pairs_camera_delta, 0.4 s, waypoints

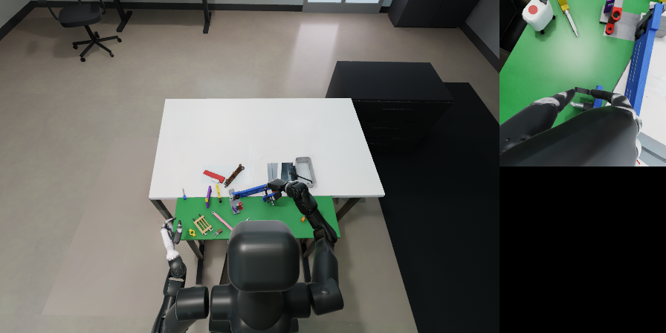R 93 154 1269, -34 68 65, -50 -72 49, 20, tips 2 92 166, 2 133 184, -10 96 122, -27 101 119, -48 106 117. L -329 241 1137, 49 -82 30, -83 -54 -12, 15, tips -4 106 162, -3 143 171, 7 110 114, 24 113 115, 42 111 114. Camera 1249, 1 -56 -83

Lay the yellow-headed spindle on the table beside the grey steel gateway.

R: position x=-101 y=+100 z=-3 rotation rx=-5.4 ry=-18.7 rz=-14.7 grip=-1 thumb thumb_x=+0 thumb_y=+0 thumb_z=+0 index index_x=+0 index_y=-1 index_z=+0 | L: rotation rx=+0.0 ry=+0.1 rz=+0.0 grip=+5 thumb thumb_x=+0 thumb_y=+0 thumb_z=+0 index index_x=+0 index_y=+0 index_z=+0
